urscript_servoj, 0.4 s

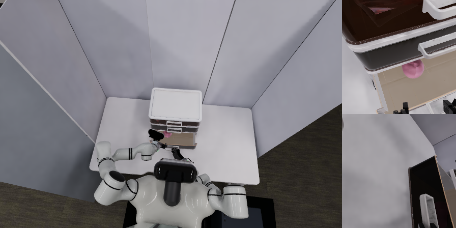R joints 3 127 -136 -52 31 -12 -87, 336 11 61, 67 53 -52, 61 1 79, 12. L joints -40 -97 148 103 -16 -69 -69, 352 101 148, 48 -14 -86, -28 -96 0, 62. Camera -93 18 1453, 46 2 -89, 10 -99 2
servoj([0.0465, 2.2151, -2.3672, -0.8996, 0.5358, -0.2012, -1.5195]) # right
rq_move(207) # right
servoj([-0.6950, -1.6869, 2.5784, 1.8005, -0.2787, -1.2086, -1.2065]) # left
rq_move(3) # left

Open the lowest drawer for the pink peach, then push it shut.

servoj([0.1878, 2.2016, -2.3838, -0.8241, 0.7194, -0.2119, -1.5665]) # right
rq_move(255) # right
servoj([-0.6629, -1.6055, 2.5660, 1.9008, -0.2996, -1.2295, -1.2035]) # left
rq_move(0) # left
